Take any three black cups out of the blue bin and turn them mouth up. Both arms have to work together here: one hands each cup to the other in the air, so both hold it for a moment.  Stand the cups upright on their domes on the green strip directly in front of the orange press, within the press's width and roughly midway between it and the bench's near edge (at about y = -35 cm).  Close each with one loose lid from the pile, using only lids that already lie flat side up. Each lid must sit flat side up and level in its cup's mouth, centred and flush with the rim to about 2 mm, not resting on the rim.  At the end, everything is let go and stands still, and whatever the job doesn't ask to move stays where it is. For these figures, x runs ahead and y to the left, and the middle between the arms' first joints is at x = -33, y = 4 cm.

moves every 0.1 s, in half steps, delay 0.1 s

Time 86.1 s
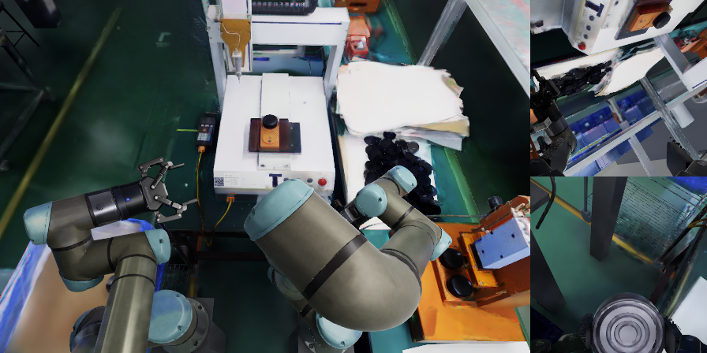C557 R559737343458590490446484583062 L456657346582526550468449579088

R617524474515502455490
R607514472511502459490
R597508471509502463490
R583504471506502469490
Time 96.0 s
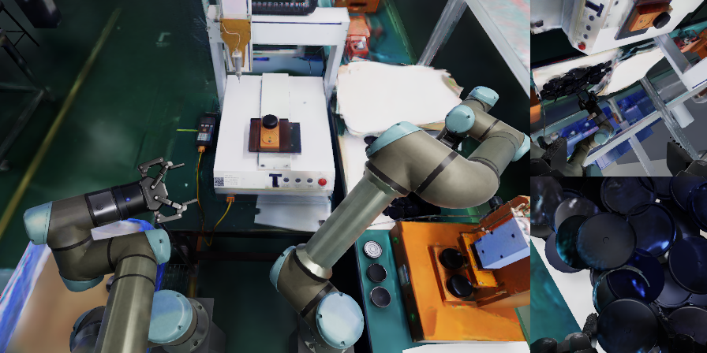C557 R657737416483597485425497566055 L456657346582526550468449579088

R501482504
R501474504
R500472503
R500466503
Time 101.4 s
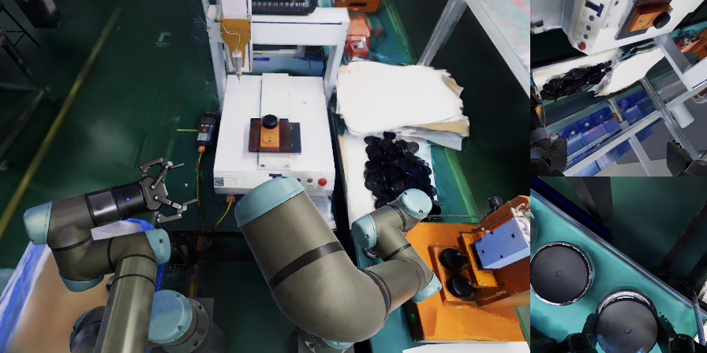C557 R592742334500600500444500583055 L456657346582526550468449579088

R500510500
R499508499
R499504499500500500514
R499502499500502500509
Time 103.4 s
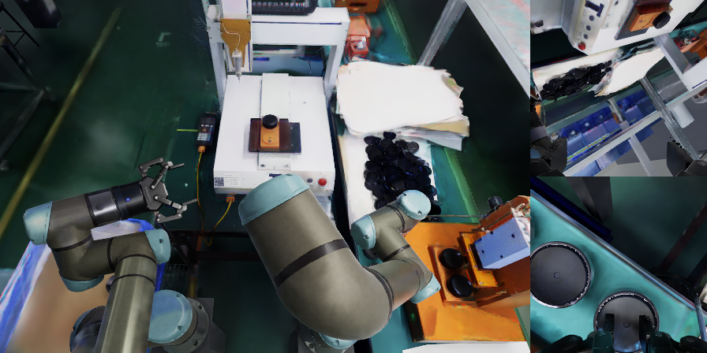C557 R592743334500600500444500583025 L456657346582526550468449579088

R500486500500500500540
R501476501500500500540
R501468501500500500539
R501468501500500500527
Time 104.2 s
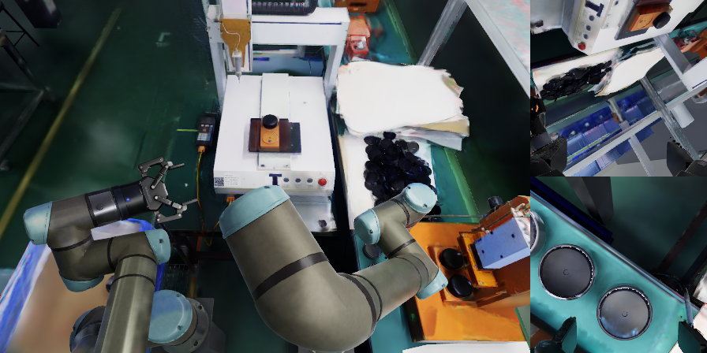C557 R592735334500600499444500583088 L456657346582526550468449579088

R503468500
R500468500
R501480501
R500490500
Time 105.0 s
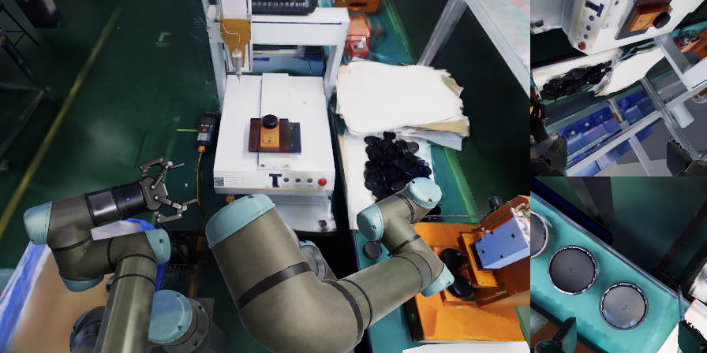C557 R592730334500600499444500583088 L456657346582526550468449579088

hold
hold
hold
hold
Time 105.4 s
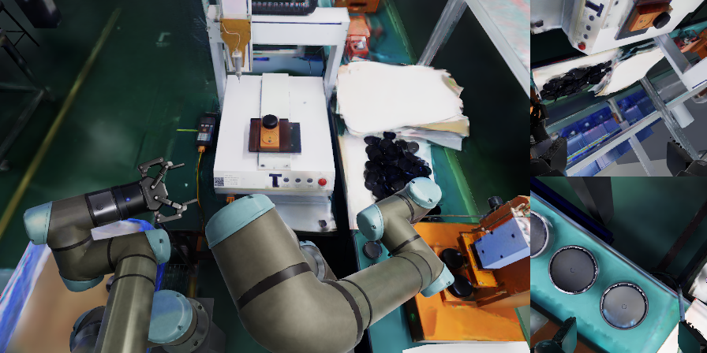C557 R592730334500600499444500583088 L456657346582526550468449579088

hold
hold
hold
hold
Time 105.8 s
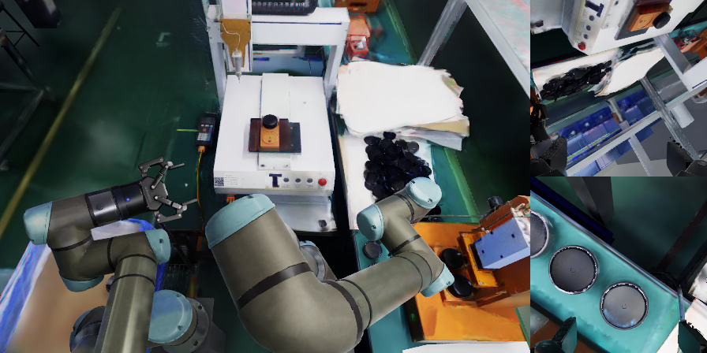C557 R592729334500600499444501583088 L456657346582526550468449579088

done
